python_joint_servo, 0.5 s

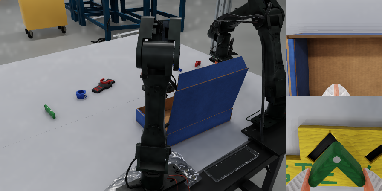R joints -14 118 86 -58 -1 83, 370 -386 58, 0 0 -100, -99 15 0, 49. L joints -38 93 62 -46 -8 -38, 261 91 92, 25 -1 -97, -5 -100 0, 0. Camera -404 589 625, 71 -48 -51, -56 -83 0
right.servo_j([-0.241, 2.051, 1.498, -1.012, -0.010, 1.456])
right.gripper.move(0.049)
left.servo_j([-0.666, 1.630, 1.079, -0.806, -0.144, -0.659])
left.gripper.move(0.000)

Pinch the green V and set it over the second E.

right.servo_j([-0.231, 2.070, 1.536, -1.035, -0.002, 1.510])
right.gripper.move(0.047)
